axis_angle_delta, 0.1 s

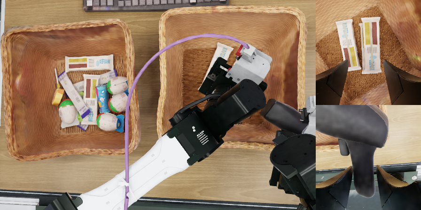R 205 -192 236, 40 -3 -92, -7 -100 0, 40. L 362 -98 112, 62 -35 -71, -50 -87 -1, 60. Camera 286 -11 855, 3 11 -99, 2 -99 -11

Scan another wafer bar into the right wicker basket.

right position: 0.0 0.0 0.0; gripper: 0.0
left position: 0.2 1.5 1.6; rotation: 0.01 0.10 0.99 5.9; gripper: 5.6
